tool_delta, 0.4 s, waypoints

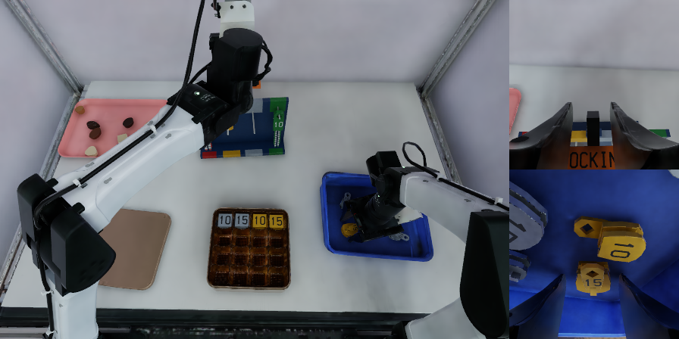R 240 720 238, 0 100 1, 26 1 -97, 46. L -40 429 508, -5 20 98, 100 0 5, 35. Camera 737, 0 87 49, 100 0 0

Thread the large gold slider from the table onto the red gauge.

R500500500500500500499 L497488434499494500500
